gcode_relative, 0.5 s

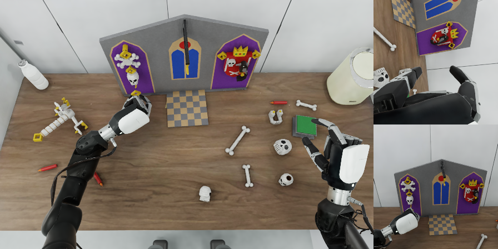R 395 -320 249, 84 41 -36, 44 -11 89, 50, tips -11 119 180, -8 190 174, -12 129 110, -34 125 105, -51 127 109. L 598 174 88, 95 12 -28, 11 -99 -5, 16, tips 51 138 168, 47 175 162, 41 131 105, 62 128 97, 78 128 96. Camera 149 0 849, 41 0 -91, -1 -100 0

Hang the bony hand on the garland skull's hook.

T1 G91 G1 X0.0 Y0.0 Z0.0 A0.0 B0.0 C0.0 S55.6
T2 G91 G1 X3.0 Y-0.7 Z2.6 A0.2 B0.1 C0.4 S0.0
